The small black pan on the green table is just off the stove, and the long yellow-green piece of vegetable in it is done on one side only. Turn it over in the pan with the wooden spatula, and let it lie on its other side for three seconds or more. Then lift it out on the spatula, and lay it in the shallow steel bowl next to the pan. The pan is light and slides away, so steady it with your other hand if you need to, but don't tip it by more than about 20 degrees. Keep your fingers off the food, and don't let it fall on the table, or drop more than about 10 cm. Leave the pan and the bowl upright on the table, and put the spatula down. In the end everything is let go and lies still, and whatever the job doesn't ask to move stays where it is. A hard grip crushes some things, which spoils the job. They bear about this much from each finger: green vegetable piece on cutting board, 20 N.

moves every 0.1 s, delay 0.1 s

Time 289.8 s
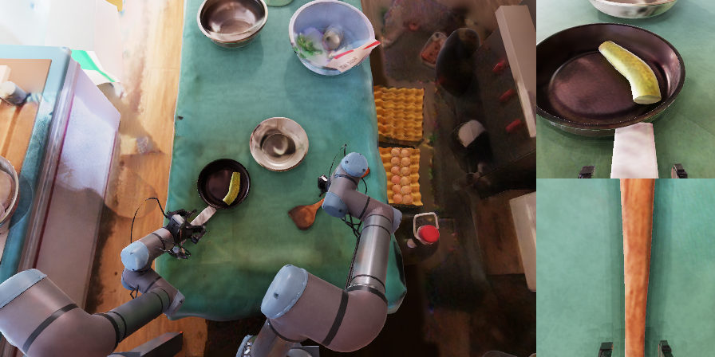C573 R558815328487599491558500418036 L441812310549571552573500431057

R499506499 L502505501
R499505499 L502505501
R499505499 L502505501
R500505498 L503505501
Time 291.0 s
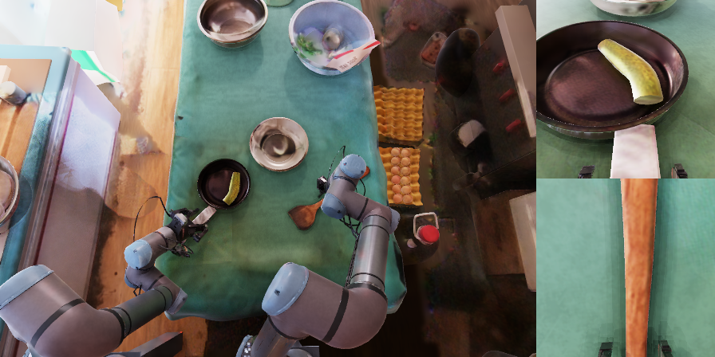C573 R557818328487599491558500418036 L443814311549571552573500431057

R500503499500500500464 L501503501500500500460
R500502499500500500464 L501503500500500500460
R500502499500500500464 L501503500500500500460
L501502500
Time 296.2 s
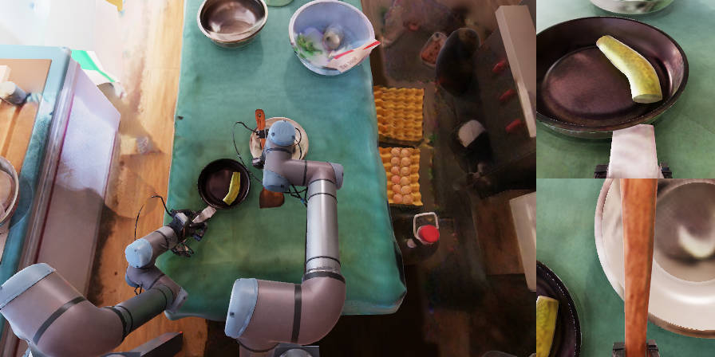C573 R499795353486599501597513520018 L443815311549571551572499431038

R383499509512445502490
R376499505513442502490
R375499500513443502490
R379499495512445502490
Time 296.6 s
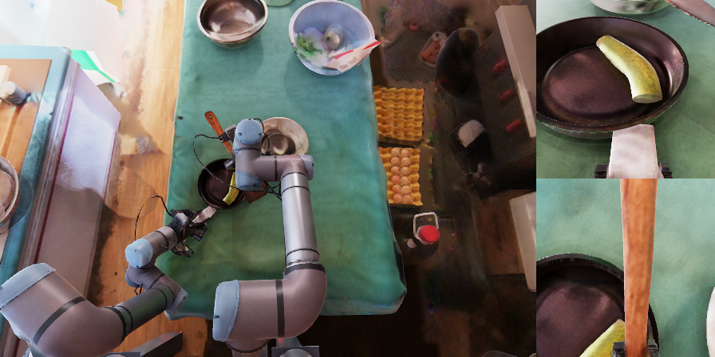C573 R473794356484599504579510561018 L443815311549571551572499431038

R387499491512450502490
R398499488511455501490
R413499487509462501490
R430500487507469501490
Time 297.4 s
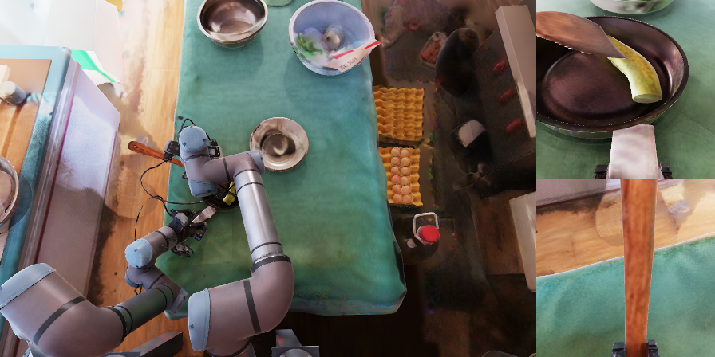C573 R433793353478597507528499596018 L443815311549571551572499431038

R494502498
R497502499
R498502499
R499502500
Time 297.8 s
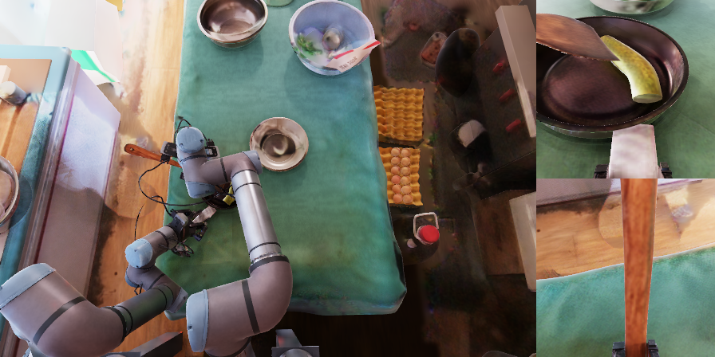C573 R430793352478597507524498597018 L443815311549571551572499431038

hold
hold
hold
hold
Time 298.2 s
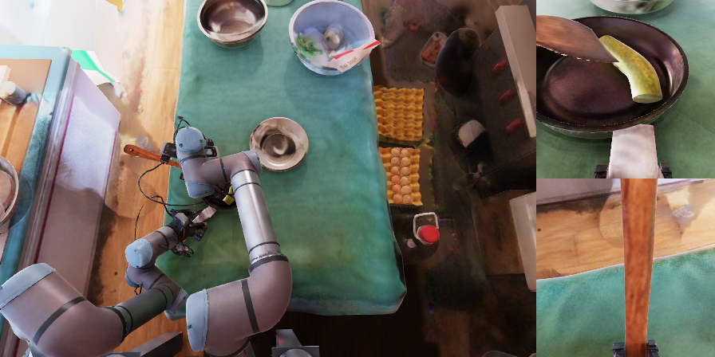C573 R430794352478597507523498597018 L443815311549571551572499431038

hold
R503503504500502500490
R505506508500503500490
R505507509500503500490
R507509511500504499490
R507512512500505499490
R507514512500505499490
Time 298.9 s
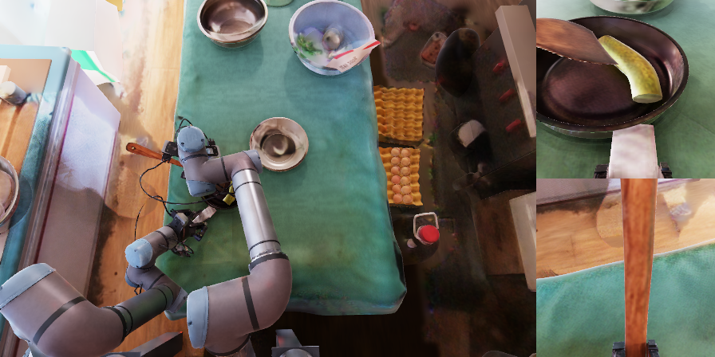C573 R431796354478597507525499597018 L443815311549571551572499431038

R506516511500505499490
R505518508501504499490
R504519506501503500490
R503519503
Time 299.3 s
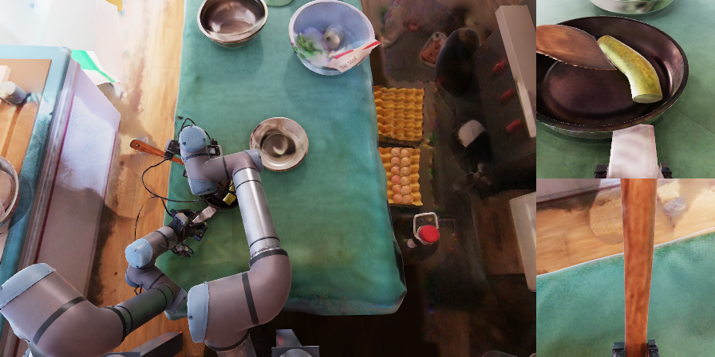C573 R432799356479597508529498596018 L443815311549571551572499431038

R503519501
R506515500500501502490
R509511501501501503490
R511508501501500504490
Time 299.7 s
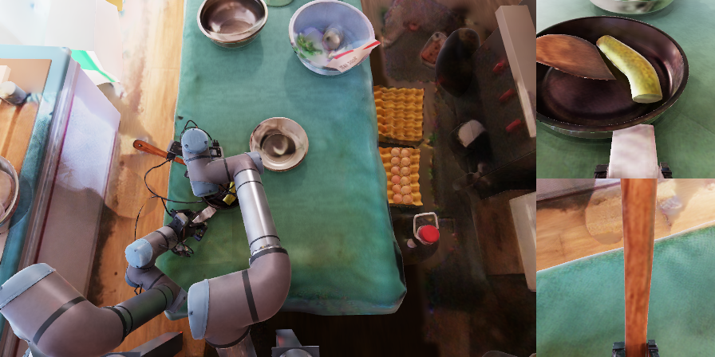C573 R433803357479597509530497595018 L443815311549571551572499431038

R513505501501500504490
R514502500501500503490
R513501499
R511500496
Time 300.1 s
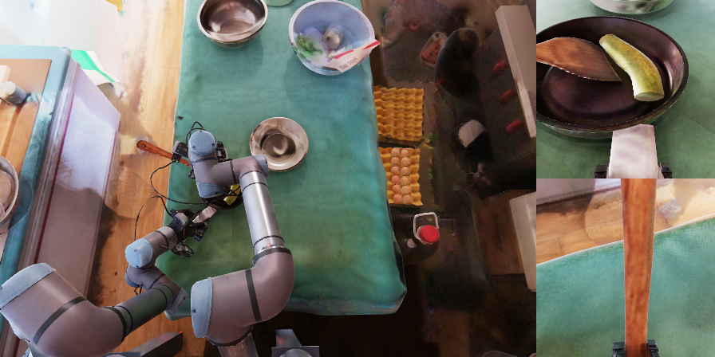C573 R436805357476597510530498595018 L443815311549571551572499431038

R508500494
R505500491
R502500489
R501499489
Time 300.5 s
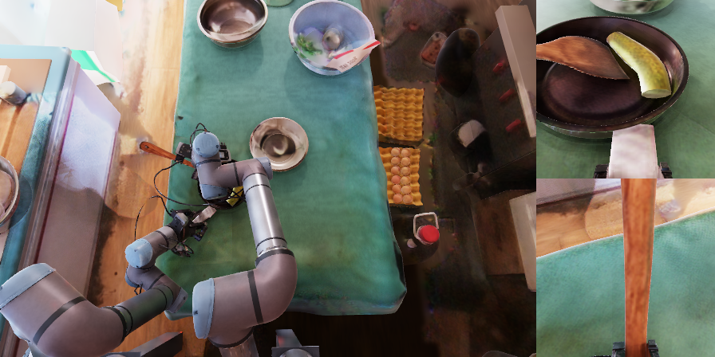C573 R438805356476596510531498595018 L443815311549571551572499431038

R500499489
R500499489
R499499489
R500499491
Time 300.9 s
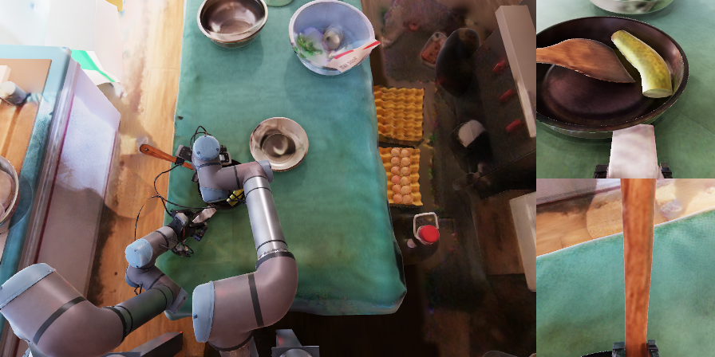C573 R438806354476596510531497595018 L443815311549571551572499431038

R500499491
R500499492
R500499492
R500499493
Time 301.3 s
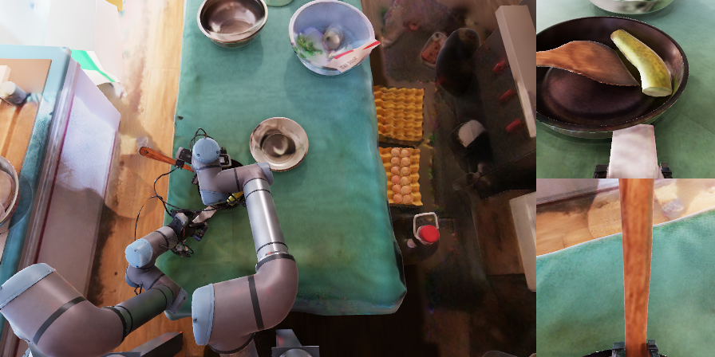C573 R438806352476596510531498595018 L443815311549571551572499431038

R500499493500500501490
R500498493
R500498494
R500498494
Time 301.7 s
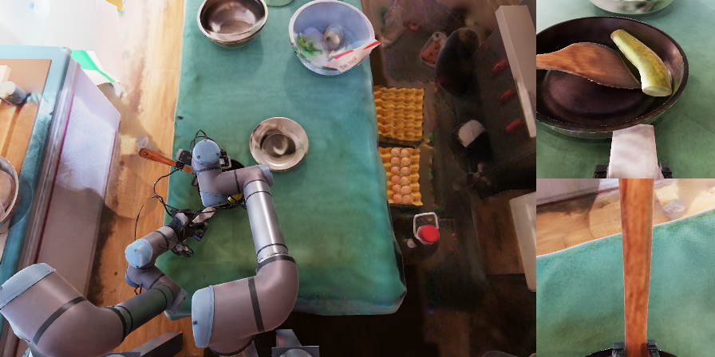C573 R438806351475596510531498595018 L443815311549571551572499431038

R500498495
R500499495
R500499496
R500499496
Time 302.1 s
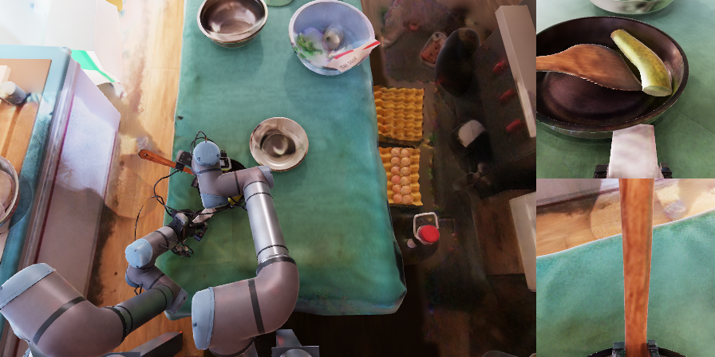C573 R438806349475596510530498595018 L443815311549571551572499431038

R500499496
R500499495
R500498495
R500498495
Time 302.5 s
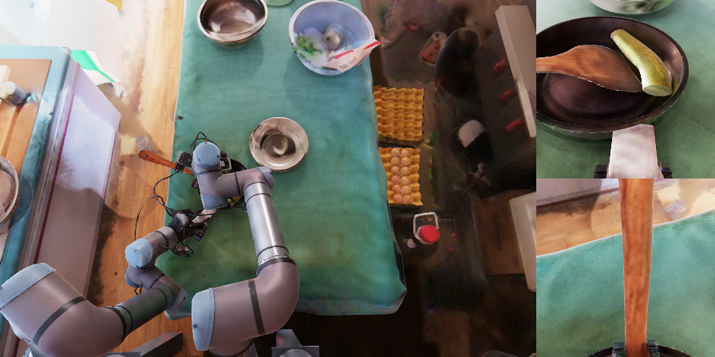C573 R438806349475596510531498595018 L443815311549571551572499431038

R500498495
R500498495
R500499496
R500499497
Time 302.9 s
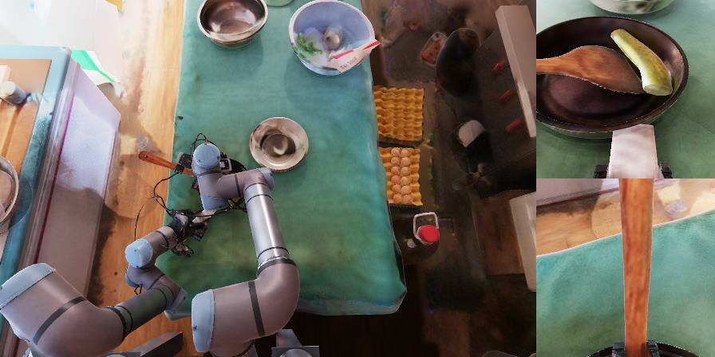C573 R438806348475596510531498595018 L443815311549571551572499431038

R500499498
R499499498
R499498499
R499498499
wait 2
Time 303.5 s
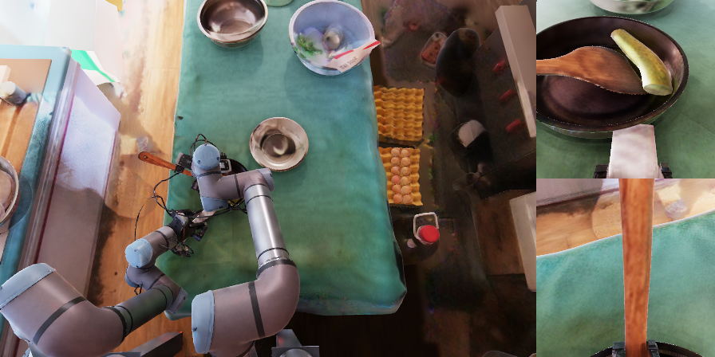C573 R438805347475596510531498595018 L443815311549571551572499431038

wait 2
R504501502
R507501504
R511502506
R514503508500500499490
R514503508500500498490
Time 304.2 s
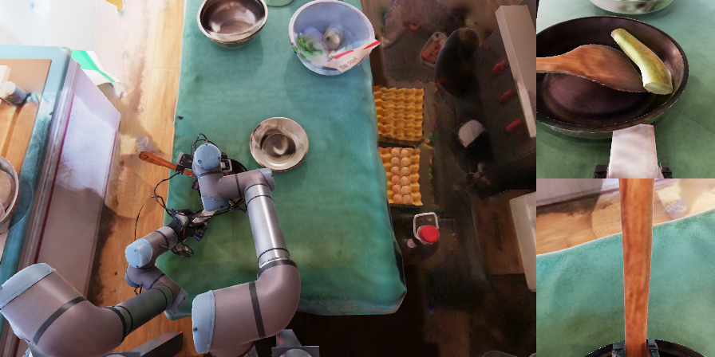C573 R439805348475596510531498595018 L443815311549571551572499431038

R514504508499500497490
R515506507499500496490
R515506506498500495490
R515505504498500495490
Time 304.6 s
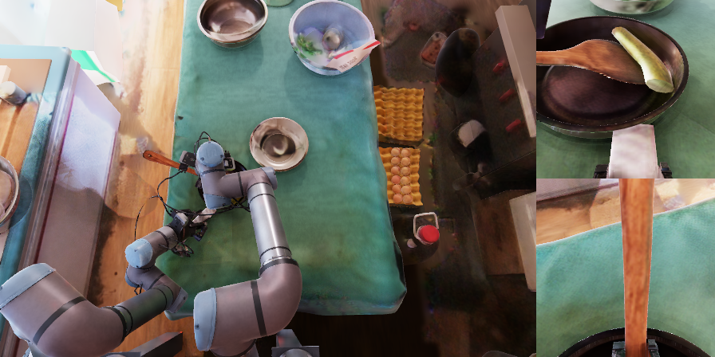C573 R442806349476597510531498595018 L443815311549571551572499431038

R515502503498500495490
R511500502498500494490
R507498502498500493490
R500496502498500493490
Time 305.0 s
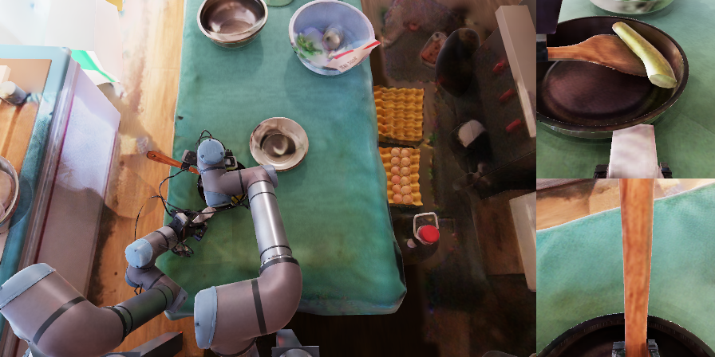C573 R445806350481598508530498595018 L443815311549571551572499431038

R492494503498500493490
R488495504498500495490
R485496505499500497490
R483498506
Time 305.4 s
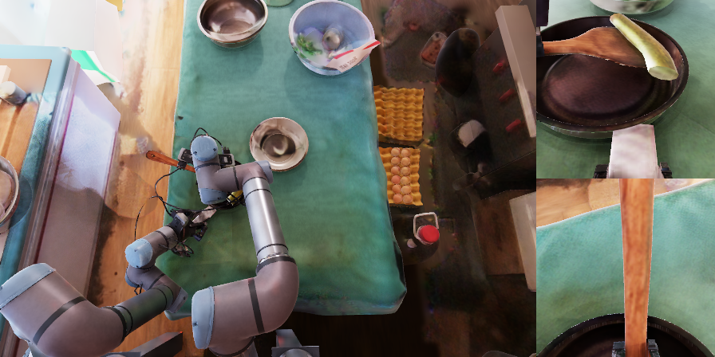C573 R444804350486599507530498595018 L443815311549571551572499431038

R482499507
R482500507
R482501507
R481501508
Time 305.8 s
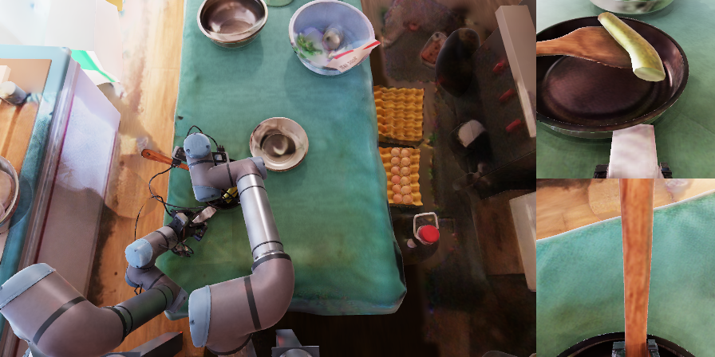C573 R440804351486599506530498595018 L443815311549571551572499431038

R481501508
R480501508500500501490
R480500508
R479500509501500502490
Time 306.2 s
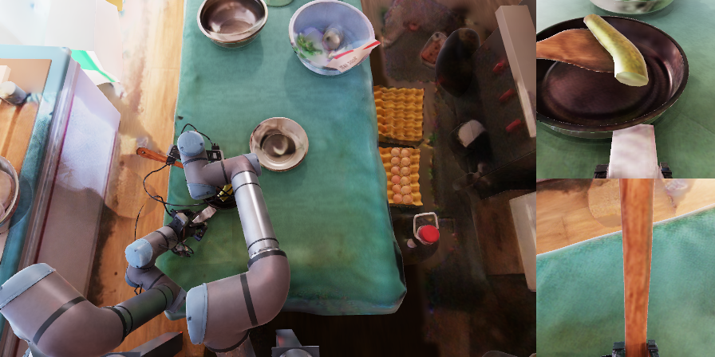C573 R435804353486599506530498595018 L443815311549571551572499431038

R478499509
R483500507
R483499507501500503490
R482499508501500504490
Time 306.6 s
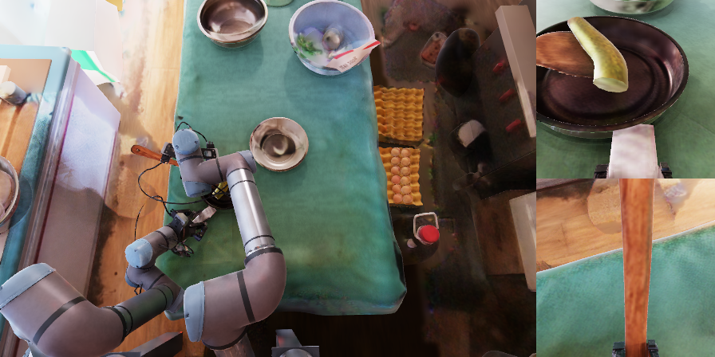C573 R430803355485599507530498595018 L443815311549571551572499431038

R485499507501500504490
R485497507502500505490
R485496507502500506490
R489494505503500507490
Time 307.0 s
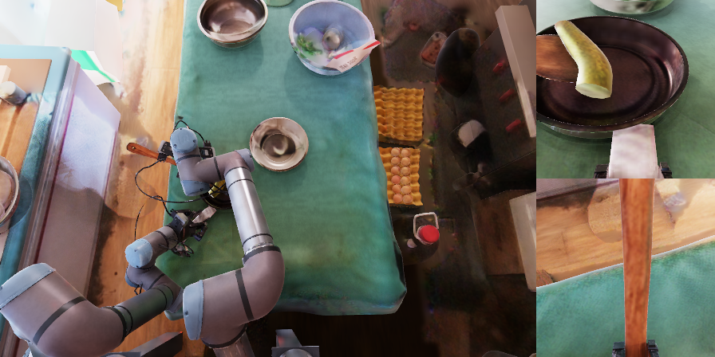C573 R426802356482598508530498595018 L443815311549571551572499431038

R492493504503500508490
R498489502504500511490
R503484501505500514490
R507481499507500517490
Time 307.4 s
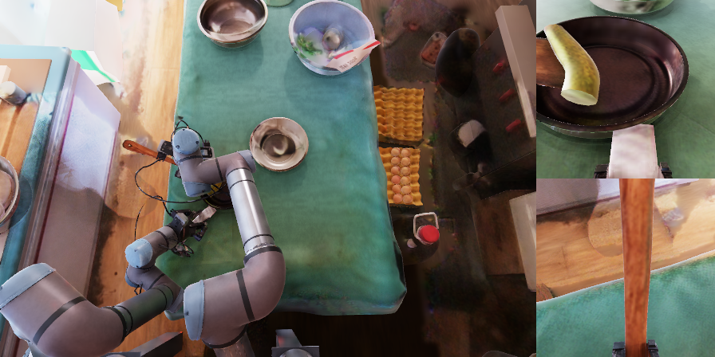C573 R424801357475596510531498595018 L443815311549571551572499431038

R509479498507500519490
R510480497507500518490
R511481497507500516490
R511485497505500512490
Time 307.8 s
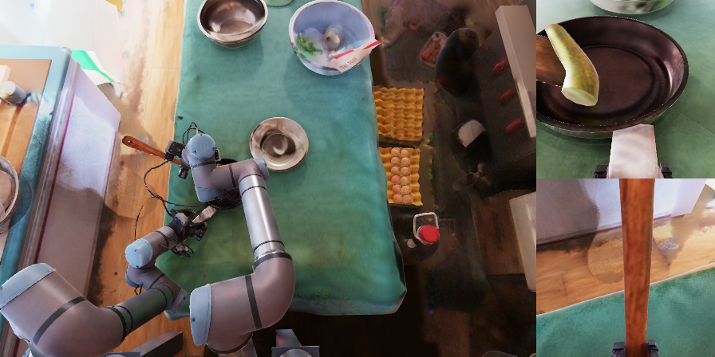C573 R426796356461591515531497595018 L443815311549571551572499431038

R511488497503500508490
R514490496502500504490
R516492495
R518494495500500499490
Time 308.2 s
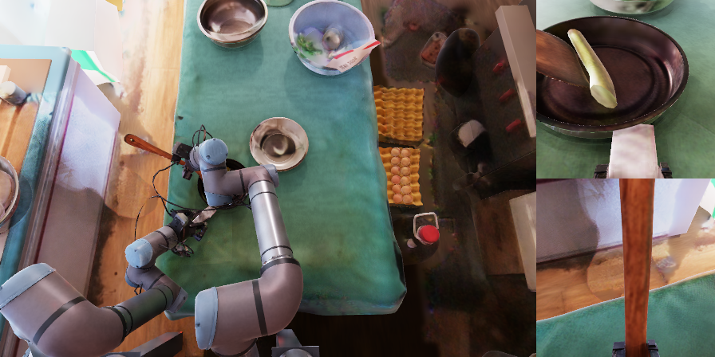C573 R428793356454587518531497595018 L443815311549571551572499431038

R519495494499500497490
R520497494498500495490
R521499494498500494490
R521501494498500494490
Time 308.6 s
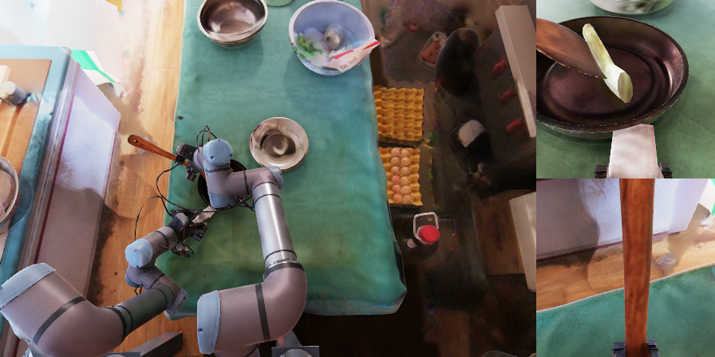C573 R432792354455587518531497595018 L443815311549571551572499431038

R520502494498500495490
R518503495499500496490
R513504496499500496490
R509504498499500497490
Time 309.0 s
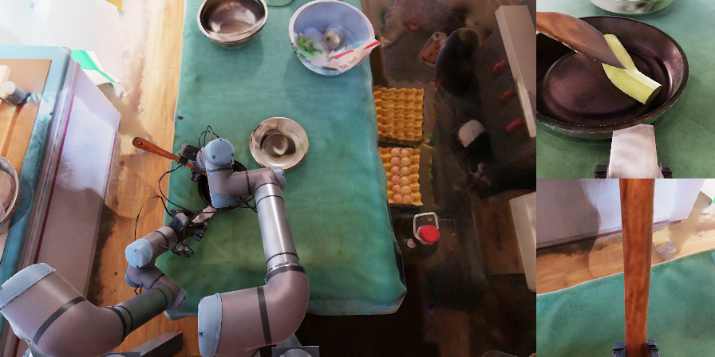C573 R437792352459590516531497595018 L443815311549571551572499431038

R503505500499500497490
R499505501499500497490
R495504503
R492504504
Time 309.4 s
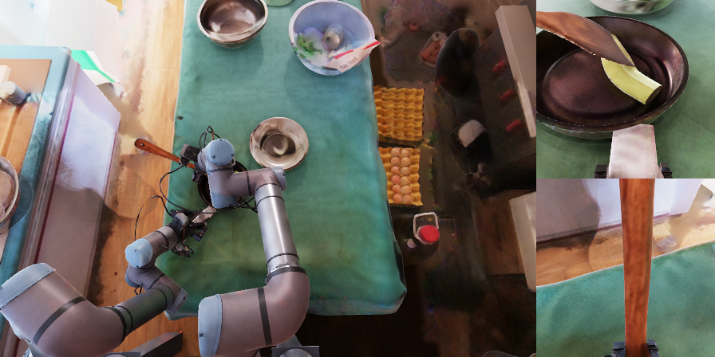C573 R438792352461591516531497595018 L443815311549571551572499431038

R491504505
R491503505
R493503504
R494503504500500499490
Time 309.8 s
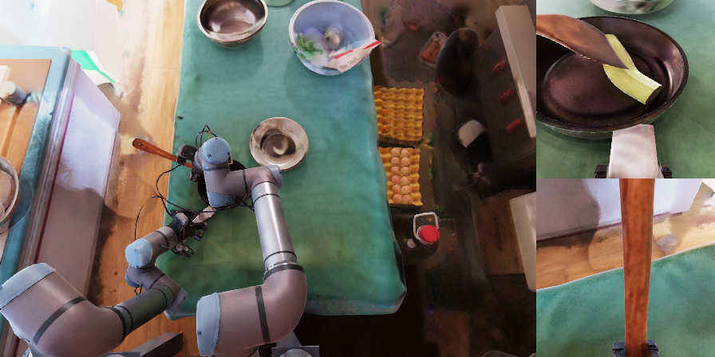C573 R436793353462591515531497595018 L443815311549571551572499431038

R494502504
R494502504
R494502503
R495502503
